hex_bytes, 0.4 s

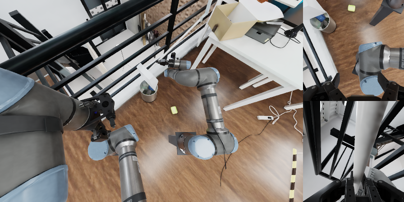R 55 716 664, -99 2 14, 7 91 41, 21. L -196 400 43, 0 100 0, 39 0 -92, 87. Camera 1322, 0 94 33, 100 0 0

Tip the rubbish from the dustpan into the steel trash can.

8318017DA800800800FFF800800800800800800007
